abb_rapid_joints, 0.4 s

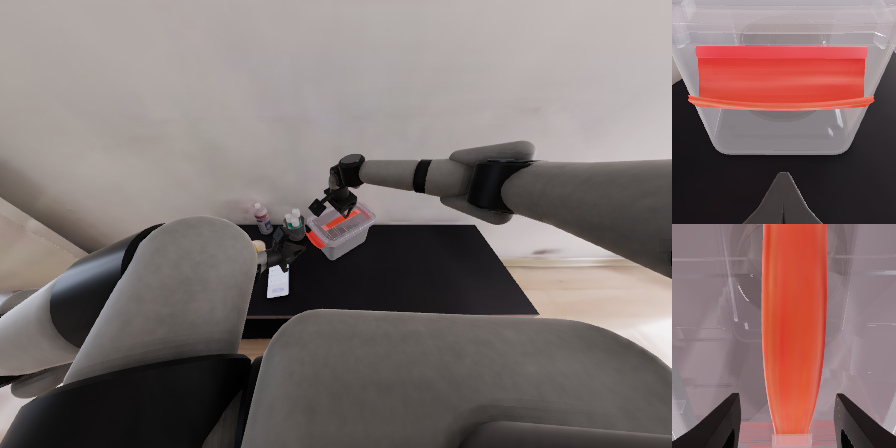R joints -65 4 -72 -70 -28 22 -77, 561 53 169, 13 -12 -98, 79 61 3, 42. L joints -6 70 -42 -101 41 -25 -23, 457 191 84, 58 -74 -33, -78 -62 1, 0. Torso joints 280. Base. Camera 61 60 623, 70 2 -72, 4 -100 0
T_ROB_R: MoveAbsJ [-64.6,4.0,-72.3,-70.3,-28.0,22.2,-77.5], vmax, fine, tool0;
T_ROB_R: g_MoveTo 41.5;
T_ROB_L: MoveAbsJ [-5.8,70.4,-42.4,-101.2,40.6,-25.1,-23.4], vmax, fine, tool0;
T_ROB_L: g_MoveTo 0.0;
Set_torso [280.0];
Set_base [0.0,0.0,0.0];

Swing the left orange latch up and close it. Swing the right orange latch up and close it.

T_ROB_R: MoveAbsJ [-63.7,15.6,-66.0,-80.6,-18.9,25.4,-72.5], vmax, fine, tool0;
T_ROB_R: g_MoveTo 33.7;
T_ROB_L: MoveAbsJ [-5.8,70.4,-42.4,-101.2,40.3,-24.9,-23.3], vmax, fine, tool0;
